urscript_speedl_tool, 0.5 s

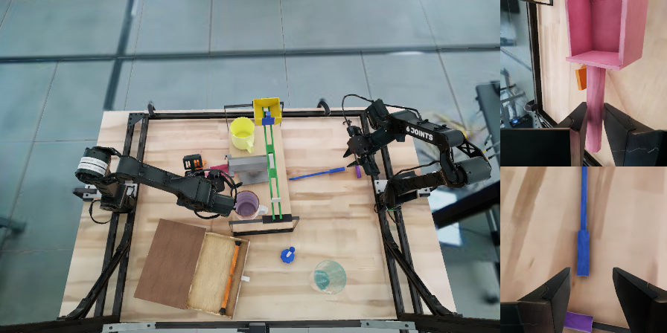R 330 978 451, -51 85 -15, -21 4 98, 35. L -194 928 374, -15 70 69, 10 71 -70, 14. Camera 1036, -2 92 40, 100 2 0

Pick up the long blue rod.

speedl(in_tool([-0.014, -0.005, 0.003, -0.01, 0.30, -0.01]), a=5) # right
rq_move(142) # right
speedl(in_tool([0.000, 0.000, 0.000, 0.00, 0.00, 0.00]), a=5) # left
rq_move(255) # left
